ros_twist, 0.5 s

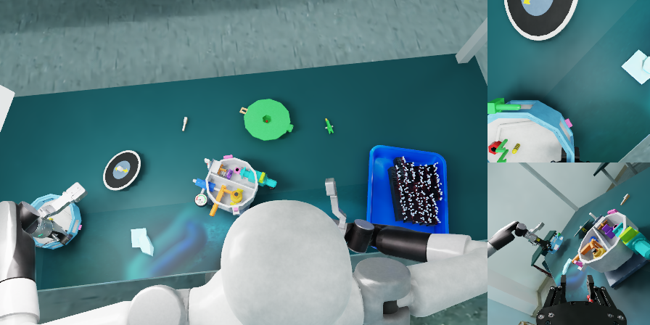R 262 -56 163, 40 91 -8, 55 -31 -78, 34. L 263 609 92, 4 -3 -100, -72 -69 -1, 11. Camera 8 51 1260, 36 -2 -93, -9 -100 -1

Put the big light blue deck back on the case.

right_twist: {linear: {x: 0.043, y: 0.000, z: 0.016}, angular: {x: -0.03, y: -0.34, z: 0.11}}
right_gripper: {position: 0.034}
left_twist: {linear: {x: 0.099, y: -0.059, z: 0.047}, angular: {x: -0.15, y: -0.21, z: -0.08}}
left_gripper: {position: 0.000}
